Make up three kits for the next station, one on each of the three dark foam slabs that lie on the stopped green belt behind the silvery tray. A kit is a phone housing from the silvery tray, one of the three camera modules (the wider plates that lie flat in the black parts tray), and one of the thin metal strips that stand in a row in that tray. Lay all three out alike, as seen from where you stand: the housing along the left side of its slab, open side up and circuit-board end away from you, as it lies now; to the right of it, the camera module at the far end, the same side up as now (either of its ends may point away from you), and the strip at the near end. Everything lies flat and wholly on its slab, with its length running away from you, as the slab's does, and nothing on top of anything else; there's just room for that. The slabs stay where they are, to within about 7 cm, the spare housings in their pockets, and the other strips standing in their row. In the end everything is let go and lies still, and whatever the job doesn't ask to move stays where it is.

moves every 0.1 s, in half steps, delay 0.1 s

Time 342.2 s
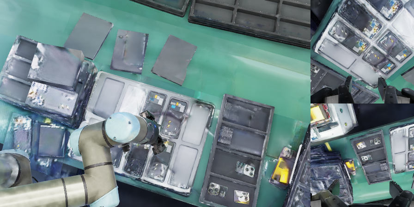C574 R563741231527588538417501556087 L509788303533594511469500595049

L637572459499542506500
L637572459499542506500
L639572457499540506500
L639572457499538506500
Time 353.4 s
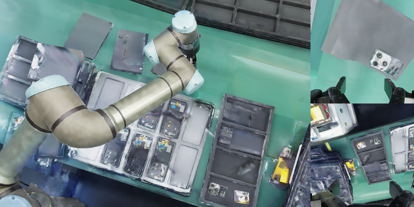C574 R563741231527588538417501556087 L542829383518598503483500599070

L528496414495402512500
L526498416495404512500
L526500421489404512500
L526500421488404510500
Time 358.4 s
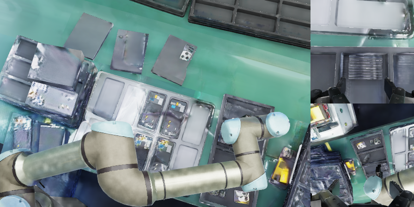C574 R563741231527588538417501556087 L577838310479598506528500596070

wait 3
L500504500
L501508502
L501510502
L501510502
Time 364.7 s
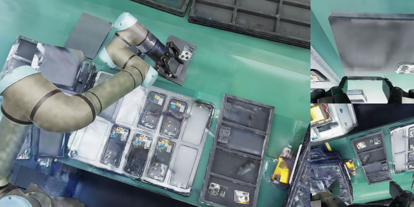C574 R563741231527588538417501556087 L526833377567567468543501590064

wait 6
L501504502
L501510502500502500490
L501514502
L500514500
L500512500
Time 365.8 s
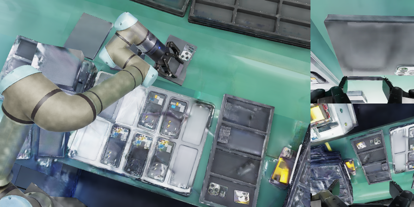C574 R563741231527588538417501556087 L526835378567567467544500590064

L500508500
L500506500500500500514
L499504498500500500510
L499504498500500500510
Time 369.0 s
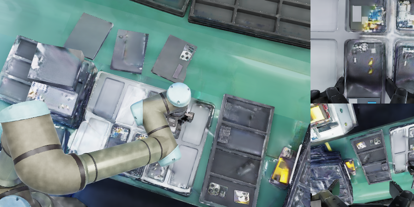C574 R563741231527588538417501556087 L520840330500600500404500529073

L502514499
L500508497
L502508499
L499506498
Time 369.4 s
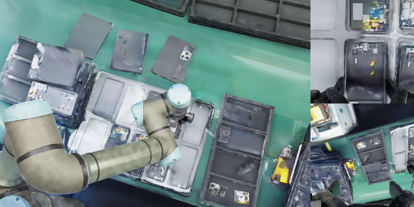C574 R563741231527588538417501556087 L520842330500600500404500529073

L500504500
L499502498
L500502500
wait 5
L500502500
hold
hold
hold
hold
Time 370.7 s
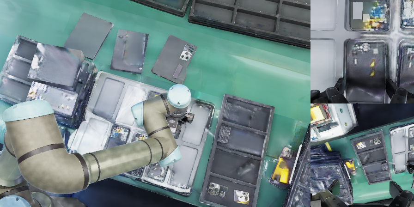C574 R563741231527588538417501556087 L520843330500600500404500529074

hold
L500502500
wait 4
L500502500498500501493
L500502500498500501493
L499502498498500501493
L497500500
L500494500
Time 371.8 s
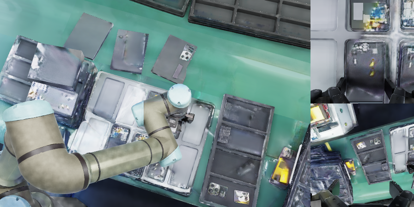C574 R563741231527588538417501556087 L520843330500600499404500530069

L500494500
L502496499
L503496500
L503496500
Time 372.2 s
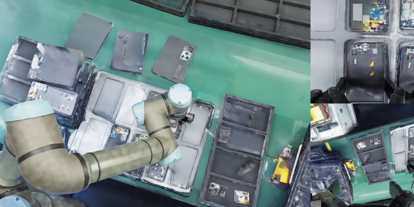C574 R563741231527588538417501556087 L520843330499600499404499529069

L503496500
L503496500
L503496500
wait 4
L500480500
L500460500
L499440530
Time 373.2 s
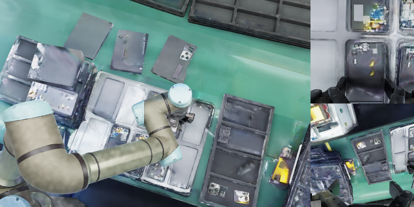C574 R563741231527588538417501556087 L520840330499600499404500529069

L496434558500502500500
L493448613502506499500
L490464641500510500500
L488490666501512502500
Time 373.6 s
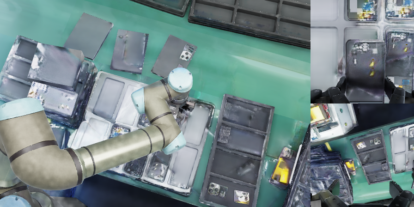C574 R563741231527588538417501556087 L520830342500600499405500532069

L486500668500514503500
L486510668500514500500
L486512668500512500500
L488522648500510500500
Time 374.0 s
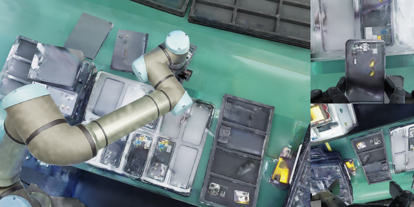C574 R563741231527588538417501556087 L518828373500600500408500540069

L489526631500508500500
L490536591
L493540563
L495532525
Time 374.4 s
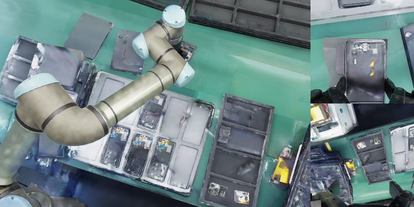C574 R563741231527588538417501556087 L516834395500600500410500544069

L497516513
L497506500
L497506500
L497506500
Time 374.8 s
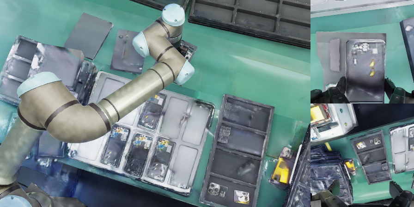C574 R563741231527588538417501556087 L516835396500600500410500544069

hold
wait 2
L501508502
L503512500500500503500
L503516500
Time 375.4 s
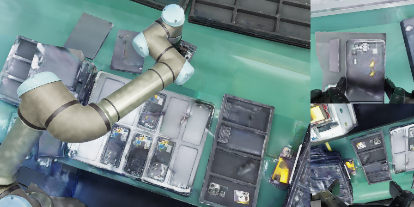C574 R563741231527588538417501556087 L516836396500600500410500544069

L500518500
L502516499
L502516499
L502510499
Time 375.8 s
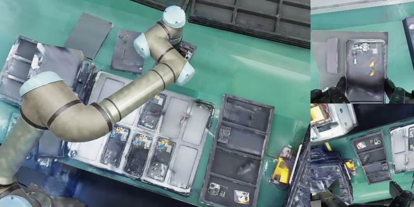C574 R563741231527588538417501556087 L516839396499600500410499544069

L502508499
L502504499500500500507
L502504499500500500507
L502502499500500500507
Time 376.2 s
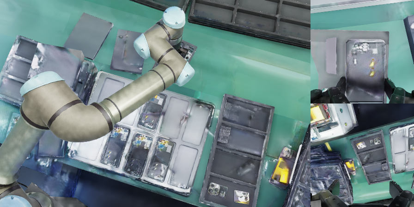C574 R563741231527588538417501556087 L516840396499600500410499544073

hold
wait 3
L500482500
L499462498
L514444470502506499477
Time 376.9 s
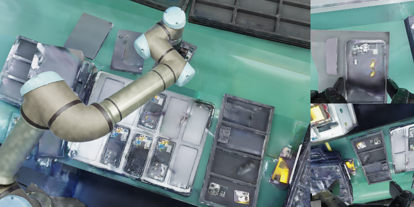C574 R563741231527588538417501556087 L516839396499600499410499544076

L531436440503510497477
L552452394503520497478
L562466371505526496494
L570484353506534495500
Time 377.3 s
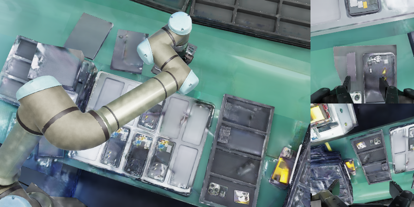C574 R563741231527588538417501556087 L522831383499600500414499550053

L572488352508538494500
L572494352508542494500
L571494350508544494500
L572494352506546492500
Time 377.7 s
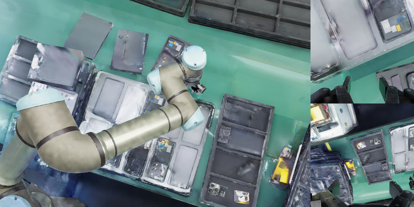C574 R563741231527588538417501556087 L535830356503600504428499570053

L572494352505546491500
L573496350505548491500
L572496349505548491500
L572496349505550491500
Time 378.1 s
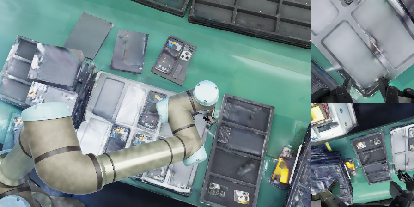C574 R563741231527588538417501556087 L548830329510599506452500588053

L572494352504550489500
L573494350502548490500
L572494349501546489500
L574496348499544490500
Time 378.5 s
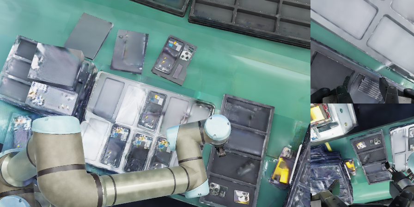C574 R563741231527588538417501556087 L561829301517598504481500598053

L572500349499542490500
L572504349499538493500
L571504350501534492500
L565512365501528494500
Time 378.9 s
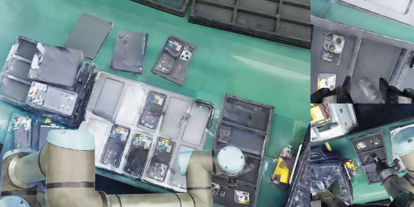C574 R563741231527588538417501556087 L576830270523597498509500600053

L558518382499522496500
L540528420499512498500
L526532444499506498500
L512522477
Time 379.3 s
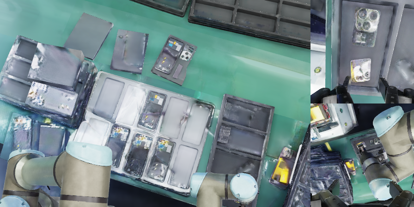C574 R563741231527588538417501556087 L583835253524597495519501598053

L507508489
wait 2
L501506502
L501514502502500499500
L501520502
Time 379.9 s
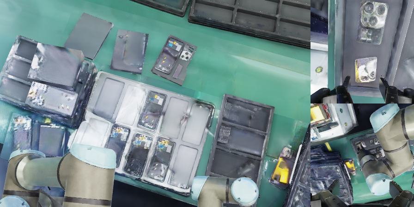C574 R563741231527588538417501556087 L584836252525597495519500598053

L498524501
L500520500
L499518498
L500514500
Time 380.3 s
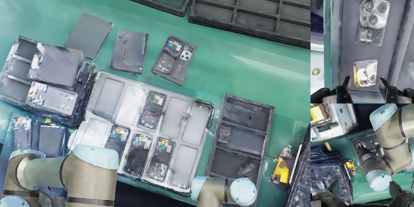C574 R563741231527588538417501556087 L584840252525597495519500598053

L500510500
L497510500
L497508500
L497508500
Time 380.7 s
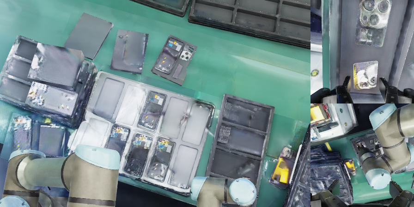C574 R563741231527588538417501556087 L584841252525597495519500598053

L500508500
L500506500500500500477
L500504500500500500477
L500500500500500500478
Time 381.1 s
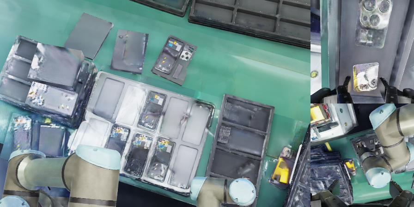C574 R563741231527588538417501556087 L585842252526597495519500598038

L496502501500500500492
L497502500500500500492
L497502500500500500492
hold
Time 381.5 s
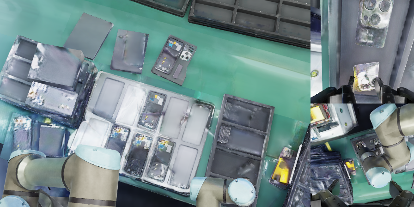C574 R563741231527588538417501556087 L585842252526596495519500598038

hold
L498484501
L497466500
L487440522500496500490
L476426540500492500490
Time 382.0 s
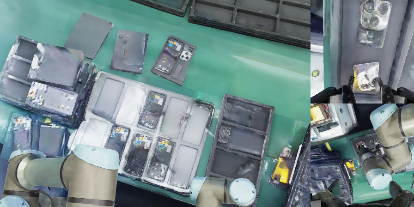C574 R563741231527588538417501556087 L584838252525597495519500598038

L453438584500482500490
L436454608500478500490
L423474632499470498490
L421478633500468497490
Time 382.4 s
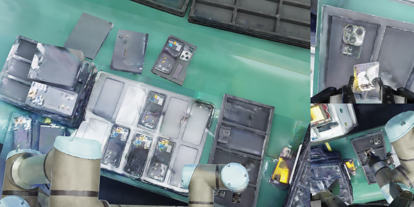C574 R563741231527588538417501556087 L575830267525597498508500600038

L421488636500464500490
L420488635500464500490
L421490636500460500490
L418490636500458497490
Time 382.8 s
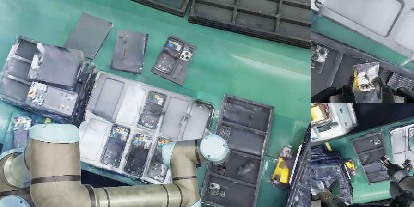C574 R563741231527588538417501556087 L560828292525597504486500599038

L421490636500456497490
L418492636499456498490
L421492636500454500490
L419492637500452500490
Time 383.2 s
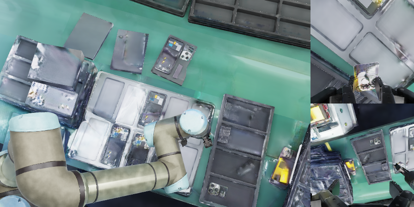C574 R563741231527588538417501556087 L544827320523597511456500590038

L418490636500452500490
L418490636500452500490
L418490636500454500490
L421490636502454499490
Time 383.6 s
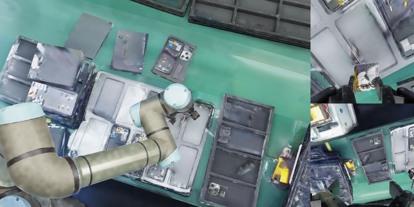C574 R563741231527588538417501556087 L531826341519597517434500575038

L418494636500456500490
L418496636500456500490
L418494636500458500490
L418496636502458499490
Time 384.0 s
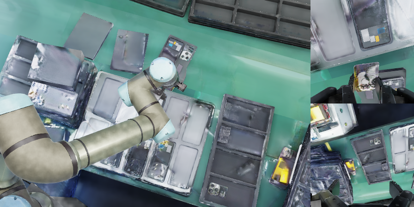C574 R563741231527588538417501556087 L514825369513597522414500551038

L420494635500462500490
L418496636499464498490
L420498635499468498490
L418502633500470500490
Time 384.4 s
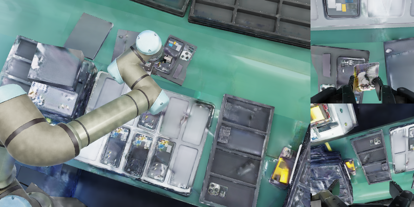C574 R563741231527588538417501556087 L501824391508597524405500532038

L431510617500476500490
L438514604500480500490
L458526571500490500490
L470530548
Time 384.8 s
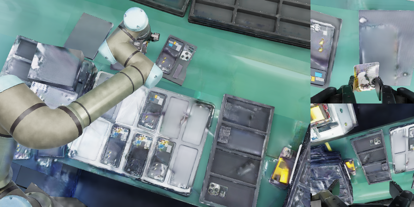C574 R563741231527588538417501556087 L488826411505597525402500518038

L488524520
L495508509
hold
hold
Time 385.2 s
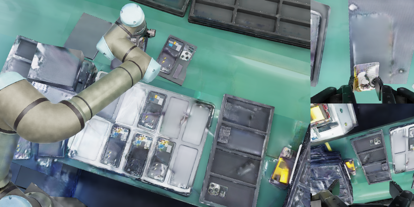C574 R563741231527588538417501556087 L486830415504597525401500517038

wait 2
L506502501
L510504499
L507508499
L504510499
L502520499
L502530499
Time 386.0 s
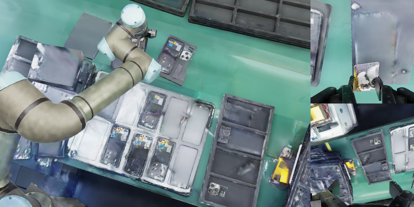C574 R563741231527588538417501556087 L487831415505597525402500517038

L502532499
L500526500
L500518500
L499516498
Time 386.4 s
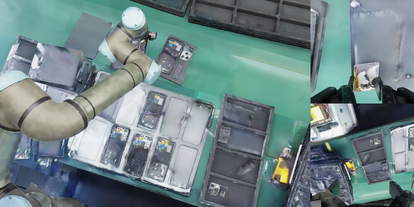C574 R563741231527588538417501556087 L487835415505597525402500517038

L502512499
L500510497
L500506500500498500514
L500504500500498500509
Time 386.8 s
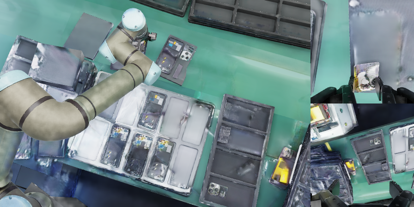C574 R563741231527588538417501556087 L487837415504597525401500517038

L500502500500500500509
hold
hold
hold
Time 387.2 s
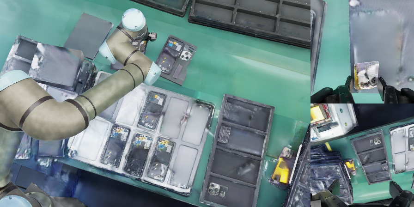C574 R563741231527588538417501556087 L487837415504597525401500517047

hold
L502484499
L503468497
L524456472500500500487
L543454449499500498487
L570466413496502501488
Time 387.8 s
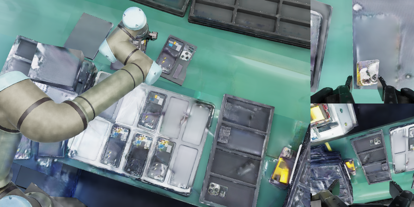C574 R563741231527588538417501556087 L490832411504597525401500517034

L582476398494502502500
L595488382494504505500
L593494381494502505500
L595496379491504505500
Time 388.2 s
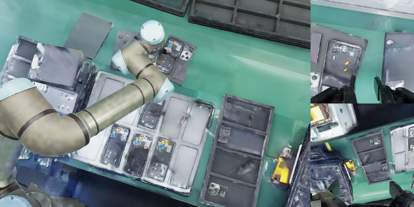C574 R563741231527588538417501556087 L506830391502598521402498519035

L595496379491504505500
L598496380491504505500
L599496378491504505500
L598496380489504506500
